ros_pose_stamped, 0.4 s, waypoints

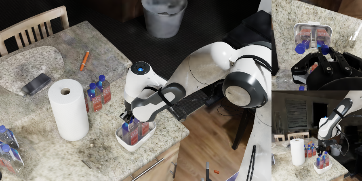R 527 152 184, 15 4 -99, -19 98 1, 30. Camera -168 702 1365, 51 -43 -75, -64 -77 0
pose: {position: {x: 0.5275, y: 0.1516, z: 0.1837}, orientation: {x: -0.093, y: 0.993, z: 0.011, w: 0.077}}
gripper: {position: 0.0296}

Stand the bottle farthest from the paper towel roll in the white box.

pose: {position: {x: 0.5245, y: 0.1484, z: 0.1807}, orientation: {x: -0.093, y: 0.992, z: 0.010, w: 0.085}}
gripper: {position: 0.0000}
